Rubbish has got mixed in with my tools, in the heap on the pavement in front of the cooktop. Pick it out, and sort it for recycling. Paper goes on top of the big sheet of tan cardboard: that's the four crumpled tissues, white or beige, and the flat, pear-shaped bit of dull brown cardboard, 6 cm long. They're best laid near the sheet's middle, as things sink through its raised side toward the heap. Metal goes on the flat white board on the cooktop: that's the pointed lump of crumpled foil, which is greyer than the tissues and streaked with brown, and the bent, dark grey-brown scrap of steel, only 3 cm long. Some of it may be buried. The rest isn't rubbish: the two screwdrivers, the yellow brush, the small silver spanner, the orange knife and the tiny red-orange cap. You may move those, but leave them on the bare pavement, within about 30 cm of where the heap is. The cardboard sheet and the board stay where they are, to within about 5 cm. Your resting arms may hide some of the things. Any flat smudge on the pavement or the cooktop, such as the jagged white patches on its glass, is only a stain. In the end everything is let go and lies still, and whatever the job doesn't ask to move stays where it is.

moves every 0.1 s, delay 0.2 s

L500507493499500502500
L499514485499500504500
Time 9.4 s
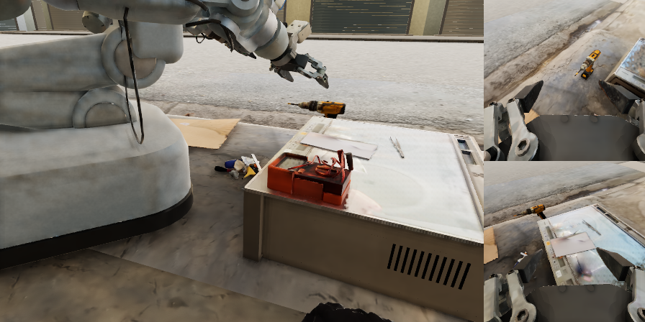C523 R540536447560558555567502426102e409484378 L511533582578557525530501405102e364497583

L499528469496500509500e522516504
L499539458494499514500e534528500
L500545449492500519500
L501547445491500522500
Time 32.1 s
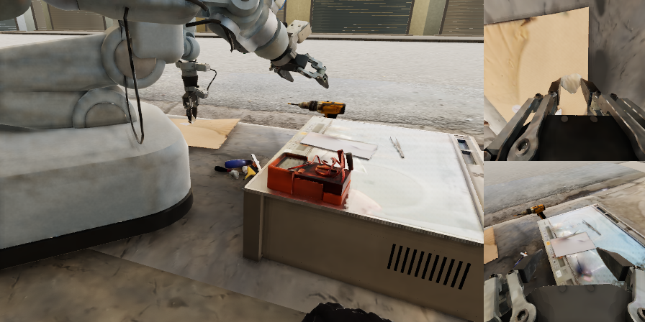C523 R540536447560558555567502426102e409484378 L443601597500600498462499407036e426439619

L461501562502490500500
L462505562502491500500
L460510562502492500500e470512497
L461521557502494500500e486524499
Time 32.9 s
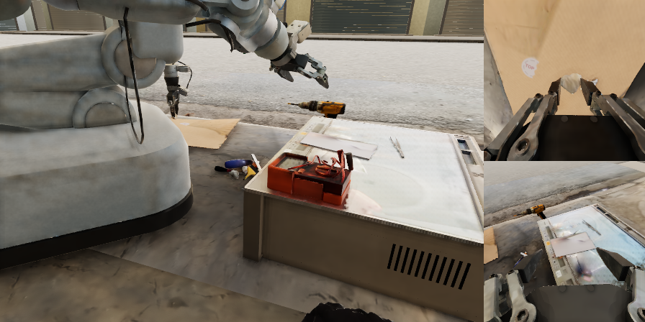C523 R540536447560558555567502426102e409484378 L417611640501600499484499401036e406447620

L494521504
L498510502501500501525
L500503502501500500525e497503499
L501500502501500500519e495500500
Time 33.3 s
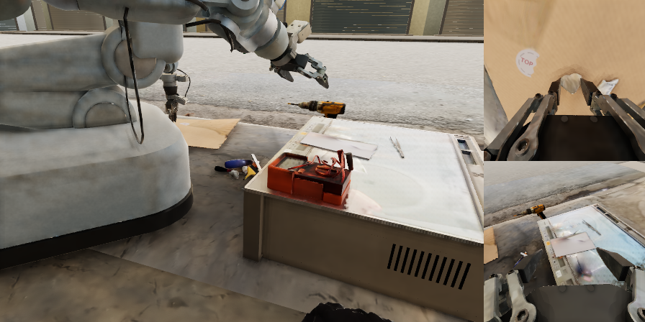C523 R540536447560558555567502426102e409484378 L413621644500600499484499401038e413458620

L499500500500500500505
L500501500
L500501500
hold
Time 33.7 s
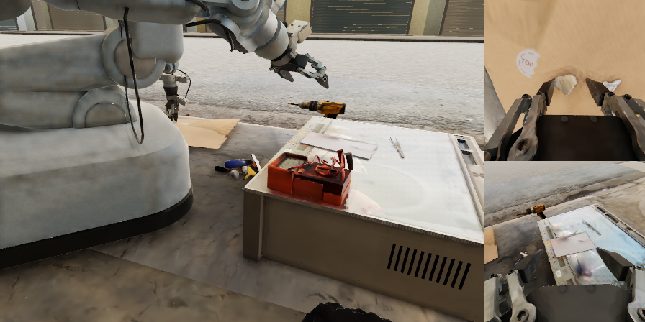C523 R540536447560558555567502426102e409484378 L414621644500600500484500401060e412459620

hold
hold
hold
hold
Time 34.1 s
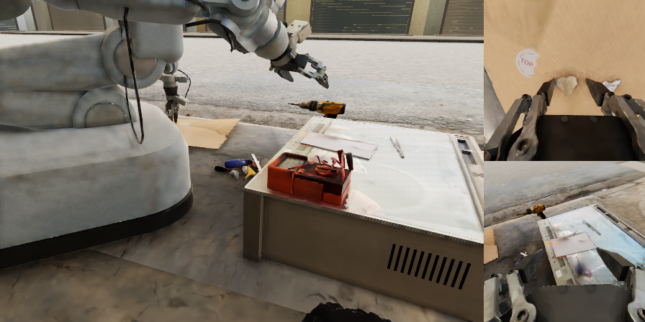C523 R540536447560558555567502426102e409484378 L414621644500600500484500401060e412458620

hold
L500489500
L500479500
L509465488500498500500
L519456474500496500500
L538464453499494498500
L548477440498493497500e462489491
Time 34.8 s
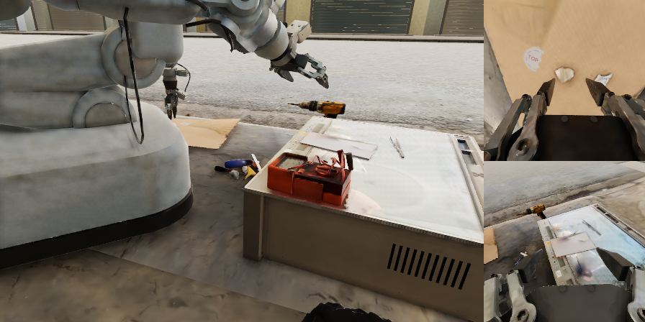C523 R540536447560558555567502426102e409484378 L414611643498600501485501401060e405450620

L550487433498492497500e482500496
L550493435499491497500
L548497433498491499494
L544499433498491500494
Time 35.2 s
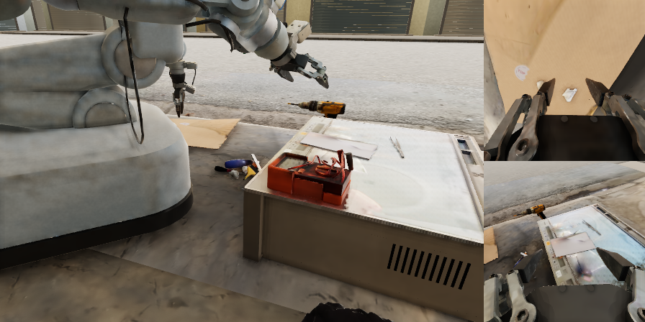C523 R540536447560558555567502426102e409484378 L429603622500600502498502400060e394444618

L543500434498491500491
L544500434498490499495e536520503
L544500436499490499500e536525501
L544500435499490499500
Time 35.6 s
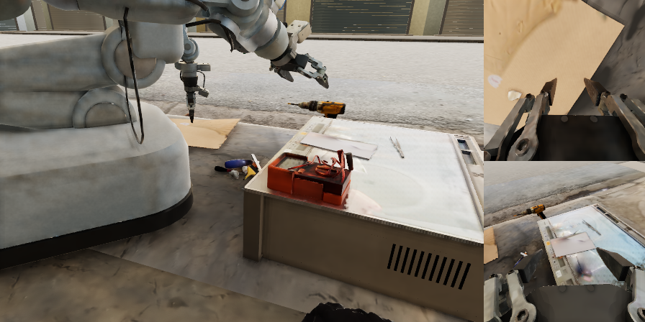C523 R540536447560558555567502426102e409484378 L446602597499600501514501401052e409448620

L544500435498490499500
L543499436499491499500
L543499438499491500500e542535487
L544500437499492500500e539539483
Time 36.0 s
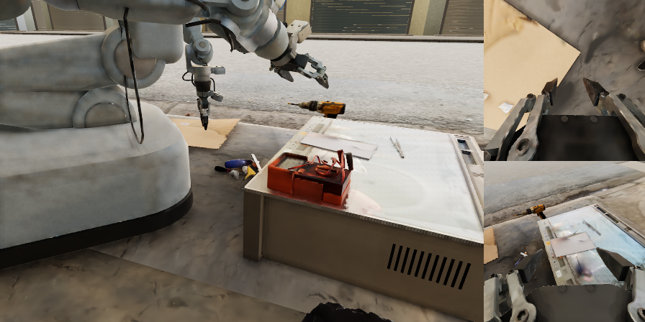C523 R540536447560558555567502426102e409484378 L462603572500600501530501405051e427458618

L545501439499492499500
L545500439499493499500
L544503443500495499500
L544506444500497499500e537537465
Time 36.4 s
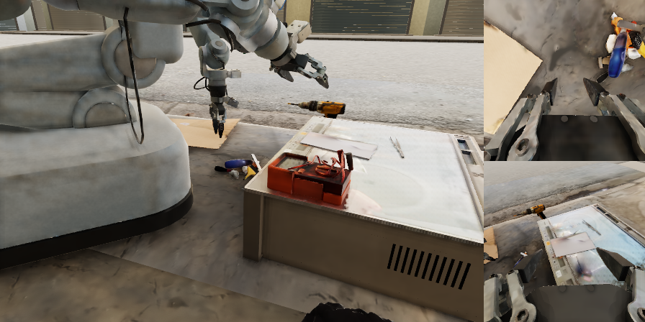C523 R540536447560558555567502426102e409484378 L478602547499600500541501409051e444472610

L534513456e526535468
L526519464
L513520484
L506518495
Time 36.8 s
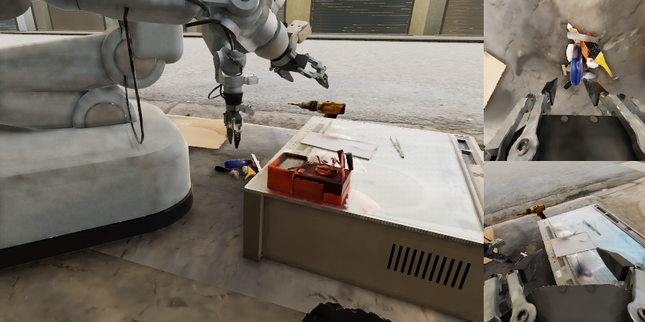C523 R540536447560558555567502426102e409484378 L492606525500600500544500410051e458485597

L501512503
L499505501
hold
hold
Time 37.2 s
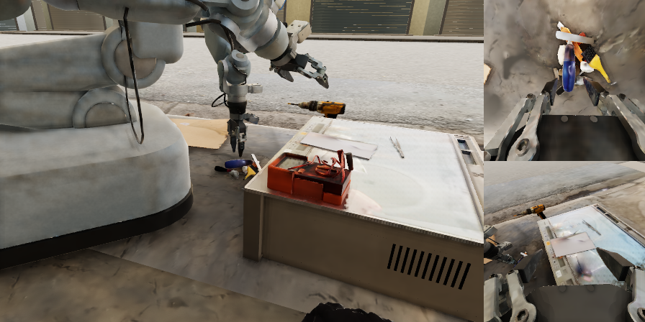C523 R540536447560558555567502426102e409484378 L495611522500600500545500411051e461489592

hold
L501503502
L501506503
L501505503
L499506501
L500507500
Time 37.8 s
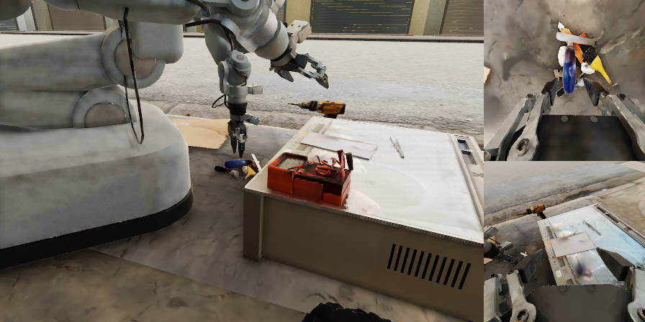C523 R540536447560558555567502426102e409484378 L495612523500600500545500410051e461489592

L499507500
L500507501
L500507501
L499506501
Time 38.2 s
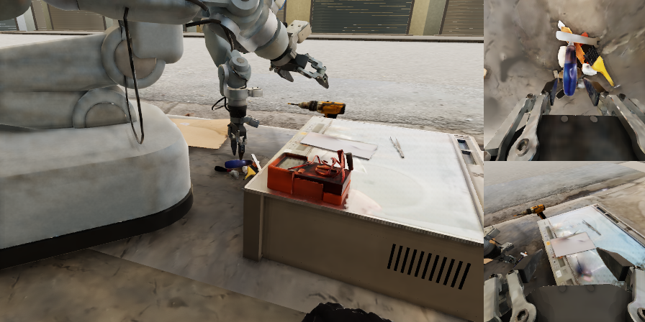C523 R540536447560558555567502426102e409484378 L495615523500600500545500410051e461491591

L499507500
L500508500
L499507501
L499506501
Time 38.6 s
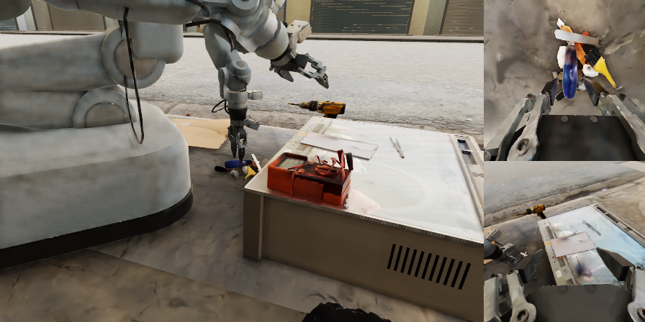C523 R540536447560558555567502426102e409484378 L495617523500600500544500410051e461492590

L500507500
L500507500
L500507501e495506499
L499507501e495506498
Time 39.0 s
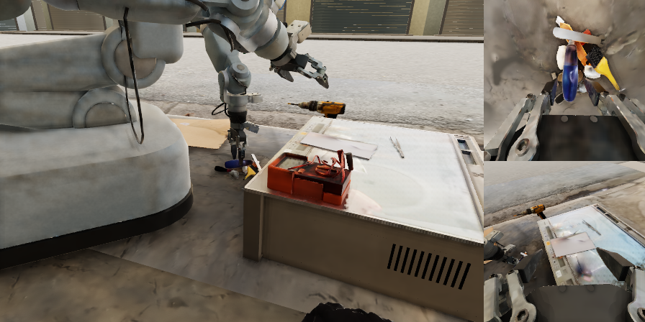C523 R540536447560558555567502426102e409484378 L495620523500600500545500410051e461493589

L499506501
L501503501
hold
hold
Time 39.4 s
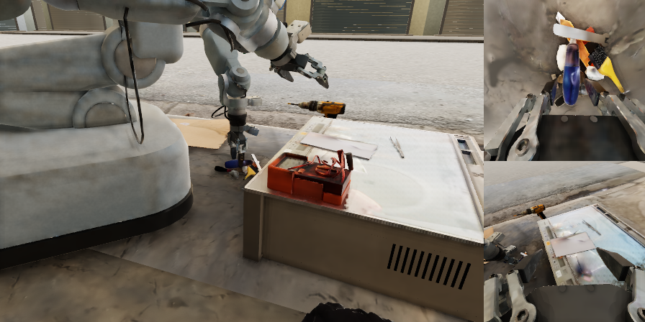C523 R540536447560558555567502426102e409484378 L495622523500600500544500410051e460495588

hold
L500500500500499500472
L500500500500499500472
L500500501500500500480
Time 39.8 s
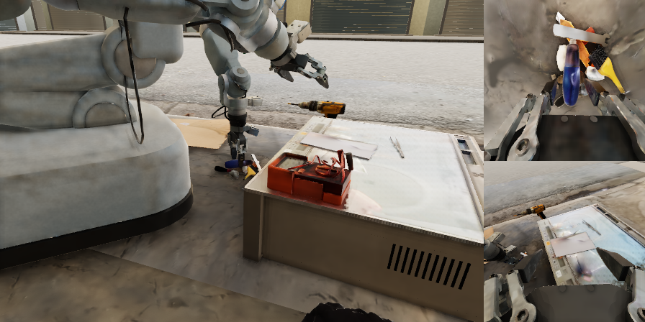C523 R540536447560558555567502426102e409484378 L495622523500600500544500410047e460495588

L500500501500500500491
L500500501500500500491
L500500501500500500491
L496498499
L493496496
L491487494
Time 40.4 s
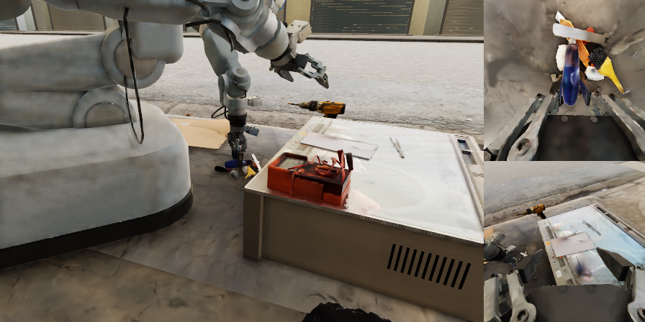C523 R540536447560558555567502426102e409484378 L495622523500600500545500411033e460495589

L491479494
L495469496
L498463496
L502468496e493492511
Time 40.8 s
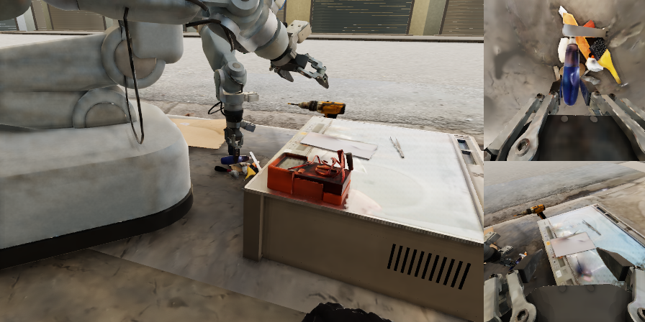C523 R540536447560558555567502426102e409484378 L491617522499600501545501411033e458493591

L501475496e493496508
L500487496
L500495496
hold
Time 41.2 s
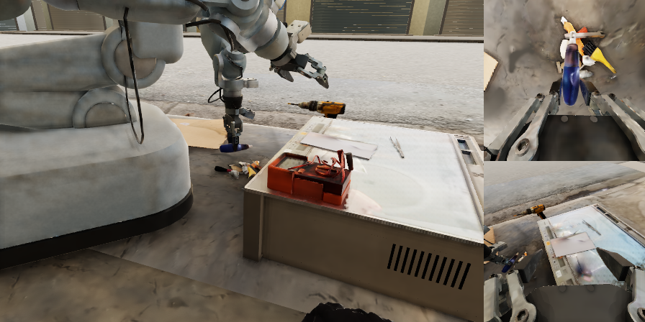C523 R540536447560558555567502426102e409484378 L491606522500600501545501411033e457490595

hold
hold
L493499505
L486499511
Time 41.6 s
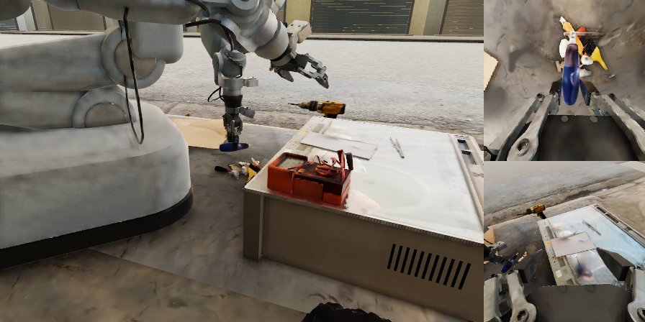C523 R540536447560558555567502426102e409484378 L491605521500600500545500410033e456489595

L471501524
L460501531
L455514533e455496522
L459525528e458503514
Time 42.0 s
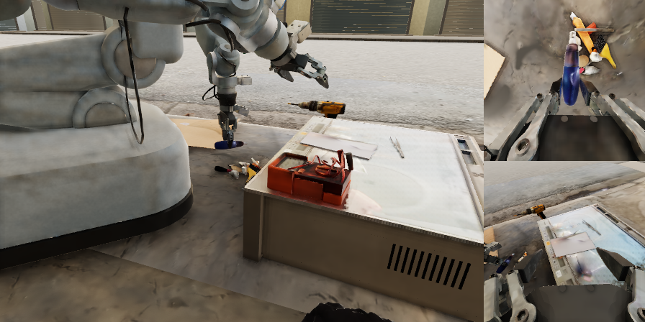C523 R540536447560558555567502426102e409484378 L484605528501600500545500411033e450488600

L470534517
L483537510
L494530504
L495522503
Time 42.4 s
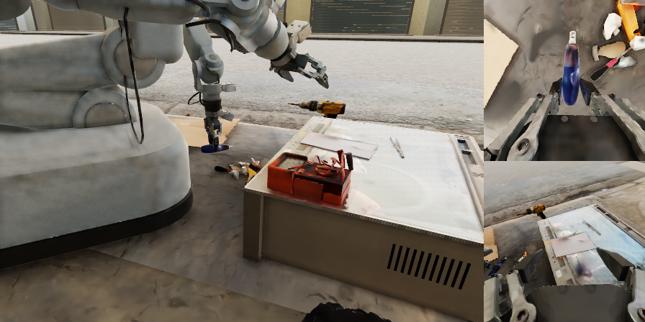C523 R540536447560558555567502426102e409484378 L472615538501600500545499411033e438488605

L498511501500500500520
L498504501500500500520
L498501500500500500516
L498501501
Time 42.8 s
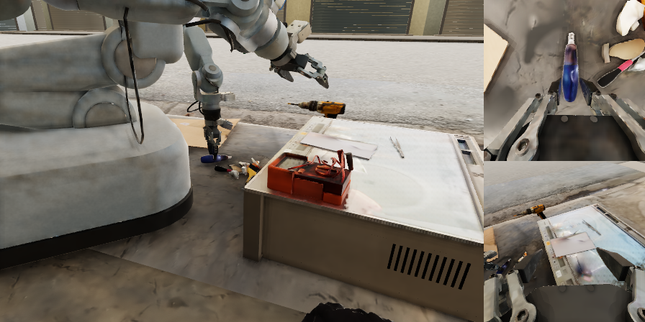C523 R540536447560558555567502426102e409484378 L471622539500600500545500411042e438491603

L498501501
L498501501
hold
hold
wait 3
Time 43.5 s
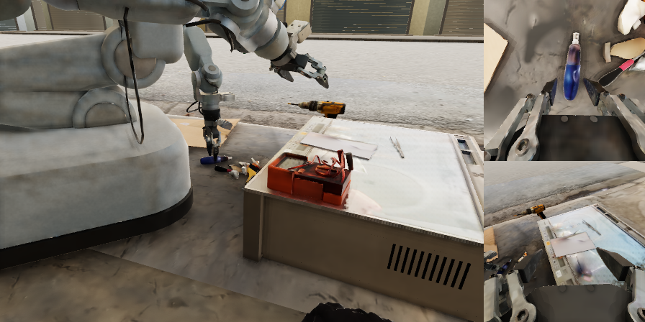C523 R540536447560558555567502426102e409484378 L471622539500600500545500411051e438491604

L500492500
L500483500
L510469497
L520461495500501499500
L544467489499503499500
L558479486499503499500e527504488
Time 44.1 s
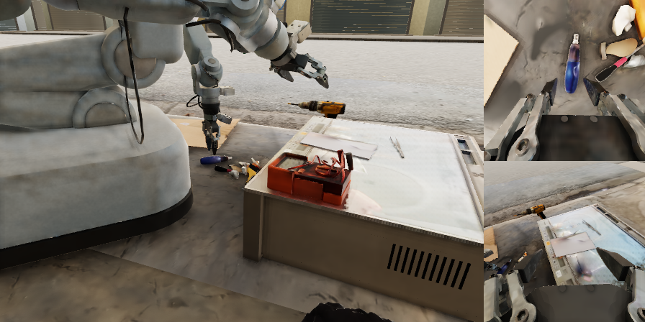C523 R540536447560558555567502426102e409484378 L472614539500600501545501411051e439489605

L567493488500503498500e531512480
L561503490
L545514493
L534520497501500500500
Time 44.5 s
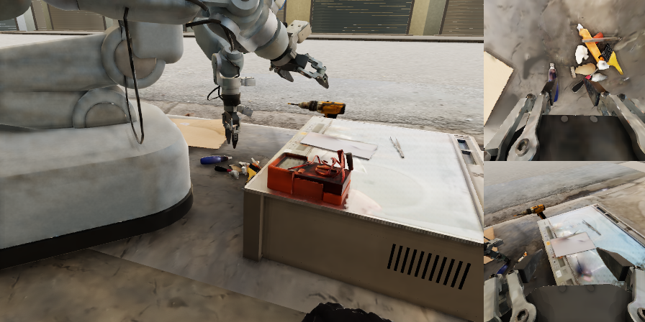C523 R540536447560558555567502426102e409484378 L492607532500600499541499409051e448489600

L515520500
L505517500
L500510501e496508496
L500503500e496505498
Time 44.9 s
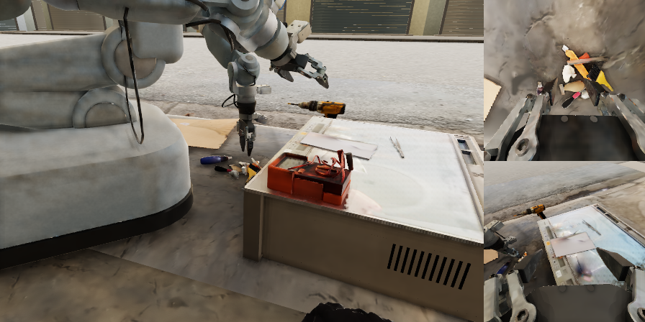C523 R540536447560558555567502426102e409484378 L503614530500600500541500409051e455493593

hold
hold
hold
hold
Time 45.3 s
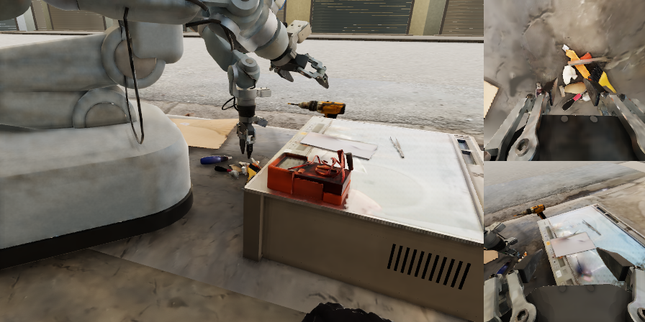C523 R540536447560558555567502426102e409484378 L503616530500600500540500409051e454495592

L499501501500494500500
L498503501500488500500
L496505500500486500500
L496504500500486500500
L496504500500485500500
L497504500500485500500
